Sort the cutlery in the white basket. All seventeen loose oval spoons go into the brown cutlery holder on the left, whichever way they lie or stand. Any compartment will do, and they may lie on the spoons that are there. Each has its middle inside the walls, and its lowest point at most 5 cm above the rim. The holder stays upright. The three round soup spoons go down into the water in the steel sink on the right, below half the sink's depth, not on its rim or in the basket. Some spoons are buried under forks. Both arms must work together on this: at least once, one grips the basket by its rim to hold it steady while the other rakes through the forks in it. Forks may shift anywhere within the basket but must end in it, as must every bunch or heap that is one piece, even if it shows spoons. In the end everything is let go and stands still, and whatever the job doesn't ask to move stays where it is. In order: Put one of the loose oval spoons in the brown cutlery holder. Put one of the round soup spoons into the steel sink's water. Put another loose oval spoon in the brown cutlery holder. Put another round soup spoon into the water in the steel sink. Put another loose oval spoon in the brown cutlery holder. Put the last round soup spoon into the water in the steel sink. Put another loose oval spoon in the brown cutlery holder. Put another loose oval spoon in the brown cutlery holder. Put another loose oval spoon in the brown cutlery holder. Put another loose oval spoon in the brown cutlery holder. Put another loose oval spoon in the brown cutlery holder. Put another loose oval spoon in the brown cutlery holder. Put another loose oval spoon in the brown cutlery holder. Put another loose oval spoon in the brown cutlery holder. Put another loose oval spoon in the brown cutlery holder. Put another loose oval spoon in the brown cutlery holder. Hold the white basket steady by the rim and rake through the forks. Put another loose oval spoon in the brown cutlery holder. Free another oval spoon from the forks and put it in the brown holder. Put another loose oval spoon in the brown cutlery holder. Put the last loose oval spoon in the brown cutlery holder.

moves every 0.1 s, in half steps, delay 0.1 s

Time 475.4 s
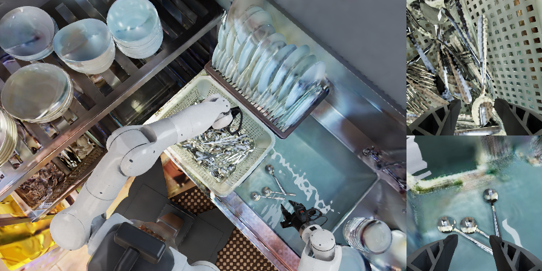C578 R587799241476581554592500540036e559715150 L525778327523596514584473546037e451681280

L503498499
hold
hold
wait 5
L506524506509500505478
L513548513516498510478
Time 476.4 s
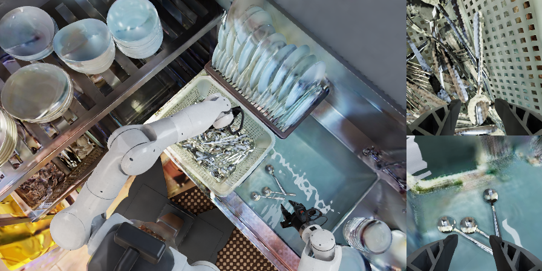C578 R587799241476581554592500540036e559715150 L525779328522596517584472546028e452684280

L516564510512498508487
L516560516509498503500
L510544514
L508528507e500536513
L506514508e493526515
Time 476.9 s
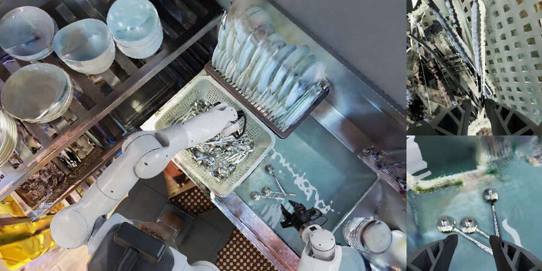C578 R587799241476581554592500540036e559715150 L528792330518595524586473544015e457693280

L504512501
L502506501500500500485
L501502503500500500485
hold
hold
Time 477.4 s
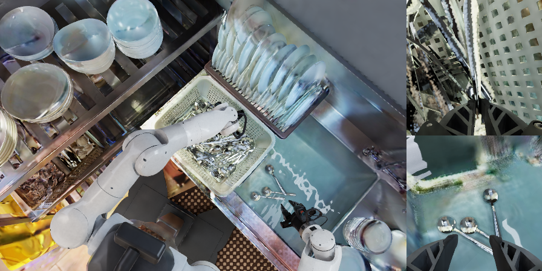C578 R587799241476581554592500540036e559715150 L529793331518595524585472545005e457696281

hold
L500488500
L500476500
L501450498
L499432497
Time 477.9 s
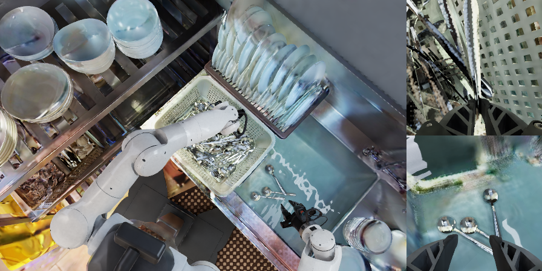C578 R587799241476581554592500540036e559715150 L529788331518595524585473545005e455692281

L478414501498492506496
L455410502496484511496e470446502
L431416504497478516496e465448503
L417430502494474519496
L418440500493474521496
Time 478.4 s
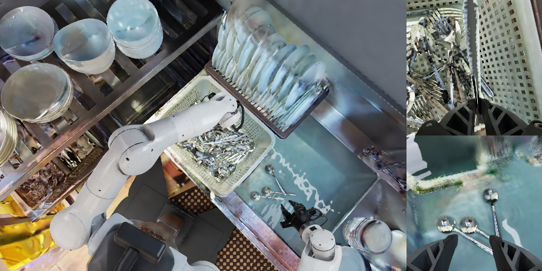C578 R587799241476581554592500540036e559715150 L515767331503598522580484558005e450680280

L425444504496476518496
L442456504497482514496
L455468502496486511496
L478484501498492506496
L494492504
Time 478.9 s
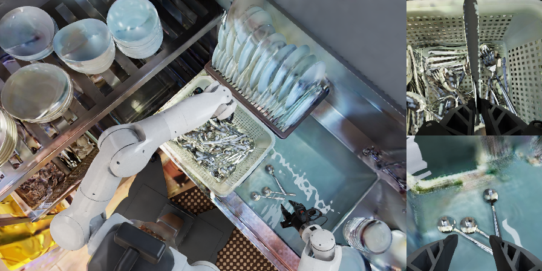C578 R587799241476581554592500540036e559715150 L502758331489598518572495569005e447674279

hold
hold
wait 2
L468498481501498503496
L439496462501496504496
L410494442499496508496
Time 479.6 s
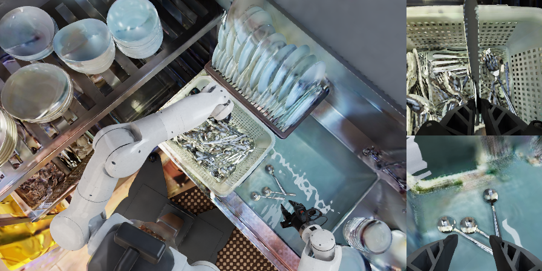C578 R587799241476581554592500540036e559715150 L496756329487597519570495571005e441668277

L395496431501498511496
L388496426501498511496
L388498424501496511496
L389500429501496511496
L386500430500496513496
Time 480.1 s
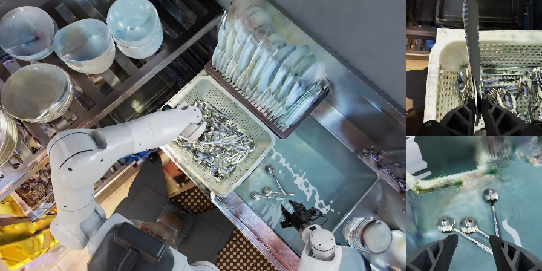C578 R587799241476581554592500540036e559715150 L468755312479596520567499574005e424653269

L384510436501496515496
L384520444505496516496
L381536452508494522496
L383546458509494524496
L384558467510496527496
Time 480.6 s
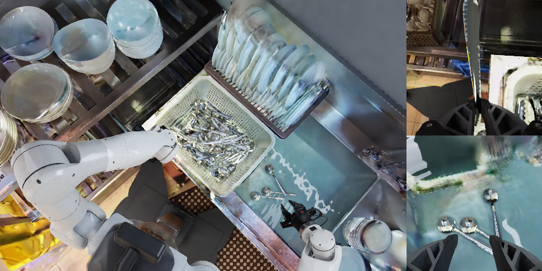C578 R587799241476581554592500540036e559715150 L439761300463589525563505578005e416647264

L386564474512496527496
L386570474511494529496e564522522
L389570477511494529496e583536530
L388568481511496531496
L389570479511496531496
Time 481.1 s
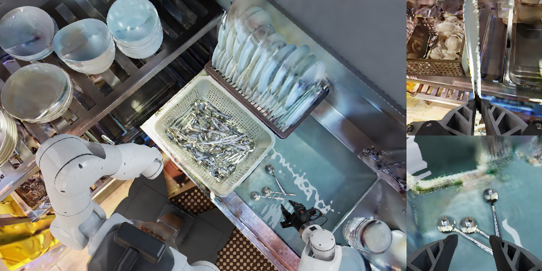C578 R587799241476581554592500540036e559715150 L411778296442574533557509582005e427655271

L386560476511494529496e569590563
L381550472509492528496e578594545
L377530477509492530496
L374518472507490530496
L375500475511492525496e562590510
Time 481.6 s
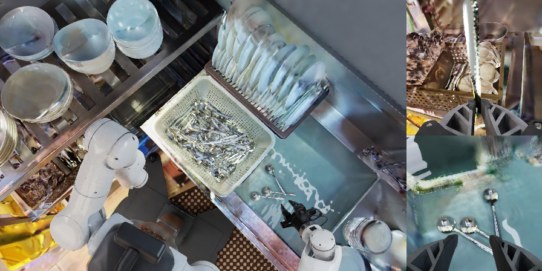C578 R587799241476581554592500540036e559715150 L380789290422553534547514587005e441678285

L375490475514494522496e568592500
L381484485515504518496
L385488491513510513496
L401492507511516506496
L415498520508522501496
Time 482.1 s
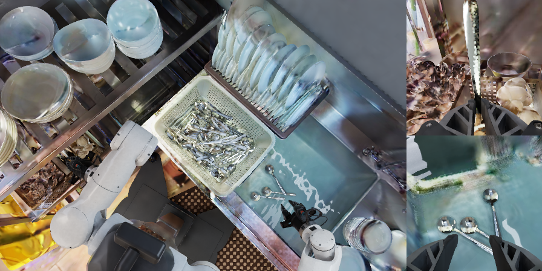C578 R587799241476581554592500540036e559715150 L353787288419539543549507587005e447700289

L435506523505522497496
L449512519502518494496
L471530518498514489496
L482542511492512485496
L490560509486508478496
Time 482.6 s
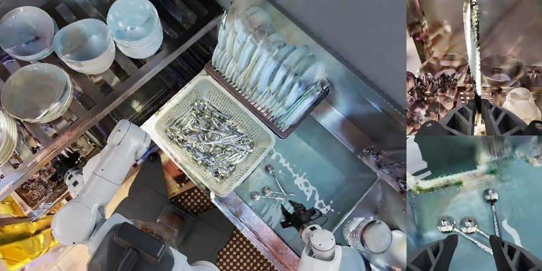C578 R587799241476581554592500540036e559715150 L340793293431545557564502577005e438717295

L490566505482504477496
L493564508484502480496e487520502
L494560506483500482496e492518499
L497552509484498484496
L495544509487498487496
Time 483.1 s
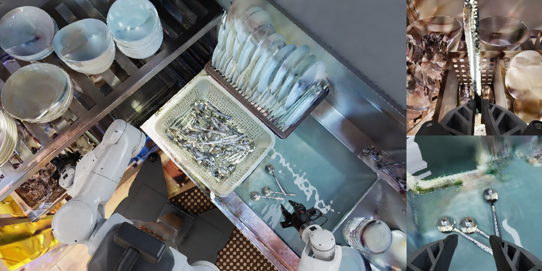C578 R587799241476581554592500540036e559715150 L338809294442566548565502576005e433722297

L497538508489498490496
L496534505489498490496
L498530506492498491496
L497524503494498494496
L499522502494500494496
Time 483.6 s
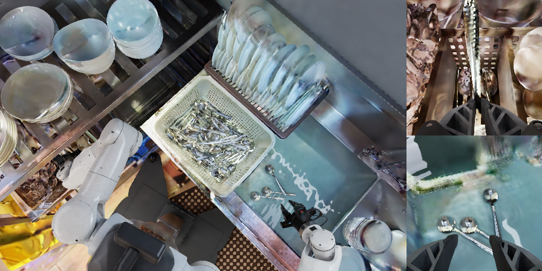C578 R587799241476581554592500540036e559715150 L338817295447574541564503577005e431722297

L497520503493500496496
L497512501
L501504504
hold
hold
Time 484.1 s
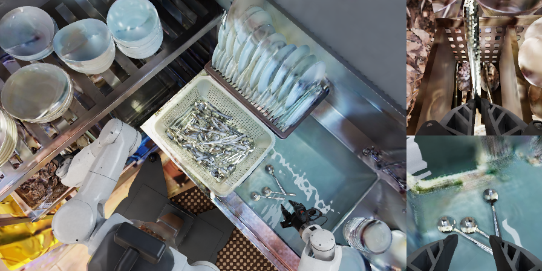C578 R587799241476581554592500540036e559715150 L337819295448576538563504577005e430723297

hold
L500502500500500500517
L500502500500500500517
L500500500500500500512
hold
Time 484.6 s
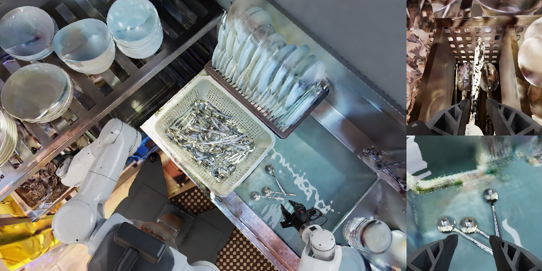C578 R587799241476581554592500540036e559715150 L337819295448576538564504577019e430723297

hold
hold
hold
L514474484507498511500
L529446470512494521500
L553428455512490527500
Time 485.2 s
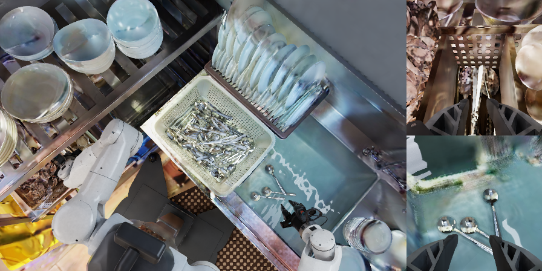C578 R587799241476581554592500540036e559715150 L339815294443572541562505578020e433721296

L563412452514488532500
L589430467507490523506
L608448486500490513506
L621462511497494503509
L621472518494496498506e513374456
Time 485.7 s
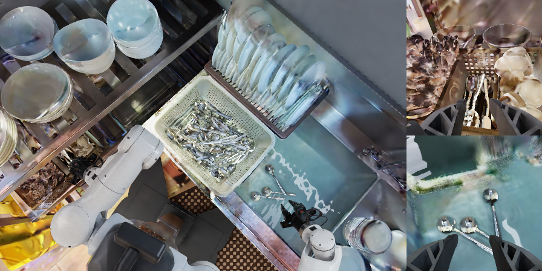C578 R587799241476581554592500540036e559715150 L363797287425555537551512585028e452698284

L623472524496498492508e482374466
L625472525498496487505
L623464524499492483506
L620458526500490481500e458396450
L618450525499484477500e440400452
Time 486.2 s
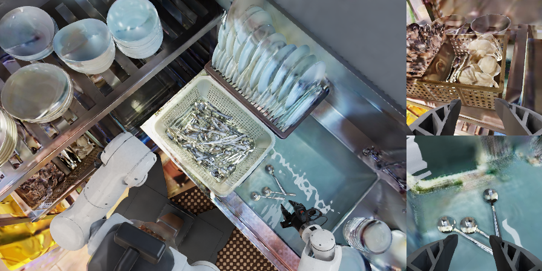C578 R587799241476581554592500540036e559715150 L393788291429564530547511588038e448669271

L617446523497480472500
L616440524498478468500
L615438522497474465500
L615436522498472463500
L613436521498474463500
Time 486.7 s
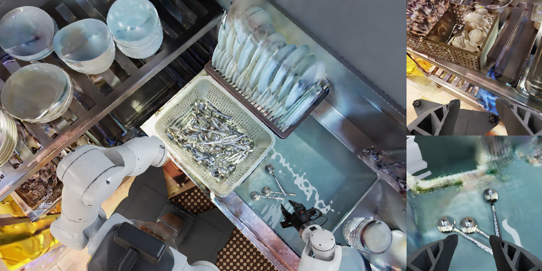C578 R587799241476581554592500540036e559715150 L421773295445582511527505596038e435651261

L618444519499474466500
L621450518497472465500e491490484
L624464514496474467500e506500496
L626474515498476470500
L627496505497478472500
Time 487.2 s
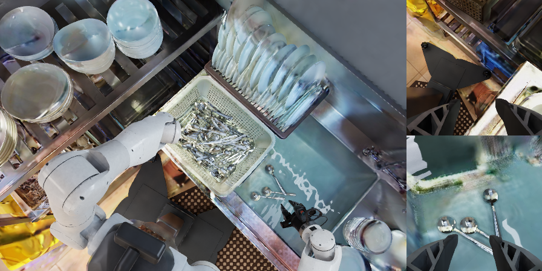C578 R587799241476581554592500540036e559715150 L452762298471596497503504600038e432648258

L626508500498478474500
L624522495498480476500e543528517
L624528495498482476500e547532516
L622532495497482478500
L622532495497482478500
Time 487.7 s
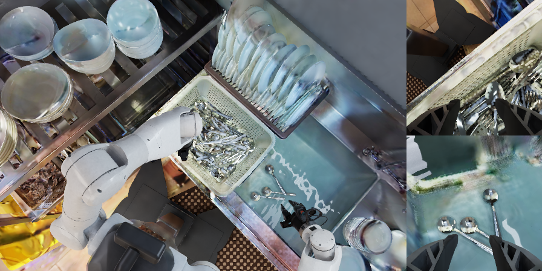C578 R587799241476581554592500540036e559715150 L485768297495599491485508598038e440655263

L614530494497484478500
L605526495498486480500
L581520498499488485500e516532527
L563516496498492489500e507528530
L533508496498496493500
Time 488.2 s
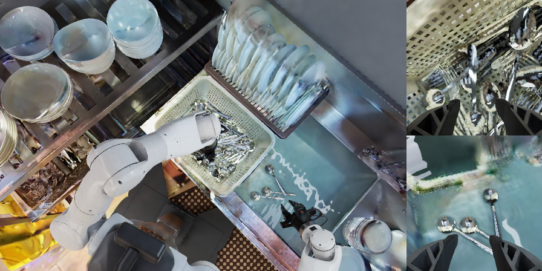C578 R587799241476581554592500540036e559715150 L508774296512599489474514596038e447663267

L511502498
hold
hold
hold
L517518499499500504477
L532540500497500509477
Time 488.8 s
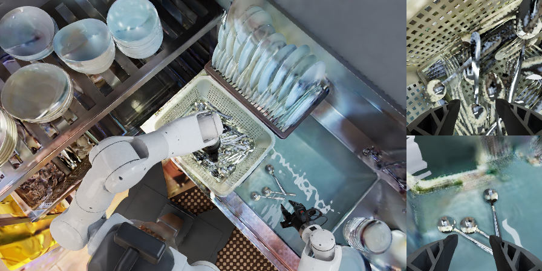C578 R587799241476581554592500540036e559715150 L511775296512599489474514596029e449667270

L537552502496502511487
L538548506497502509500e533570526
L528550503e521562526
L522556497499500502500
L512544496
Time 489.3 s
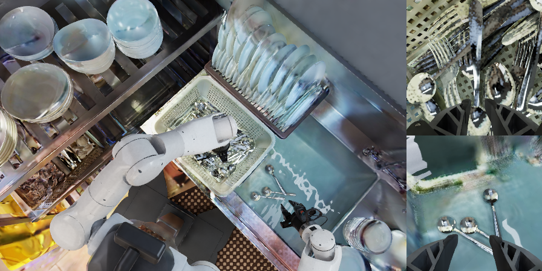C578 R587799241476581554592500540036e559715150 L518787296505599487474514595016e456679274

L506530496
L502516501
L501512498e494512513
L500506500500500500484e494508513
L500502500500500500484
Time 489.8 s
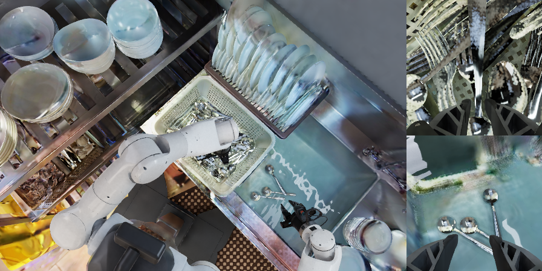C578 R587799241476581554592500540036e559715150 L519793295504599487474514596006e457684275

L500500500500500500495
L500500500500500500495
L500500500500500500495
L500488500
L500476500
L500452500
L498436499
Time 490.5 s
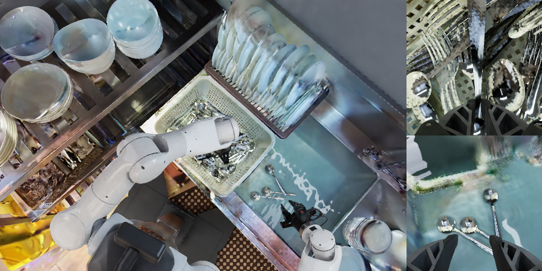C578 R587799241476581554592500540036e559715150 L519790295504599487474514596006e456682276

L480422514501506503495
L461416527501510503495
L443428544503514503495
L428442550503520505495
L423450552503520505495
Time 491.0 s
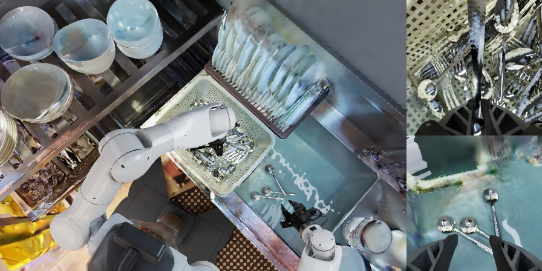C578 R587799241476581554592500540036e559715150 L507770304499599489485511598005e447670275

L425450555503520503495e470460488
L430456550505518504495e482464477
L435458548506516506495
L451468534503512503495
L461476529501508503495
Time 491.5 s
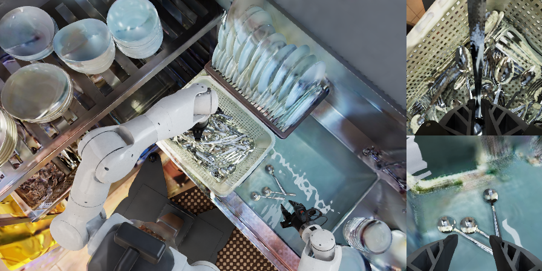C578 R587799241476581554592500540036e559715150 L491759316495600493501507600005e440663274

L479490512e501492492
L494496506e505496491
hold
hold
hold
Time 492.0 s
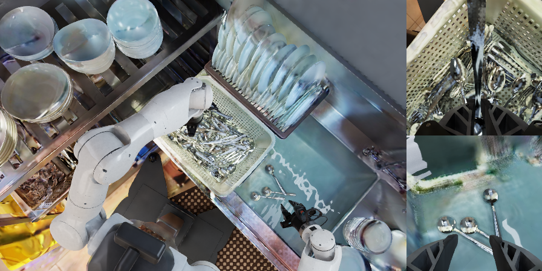C578 R587799241476581554592500540036e559715150 L488757317494600493502508600005e437660273

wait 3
L475498487502514501495
L447498476504526501495
L420498462503536505495
L408500452503542505495
L405498449503544505495
L403500448502544507495
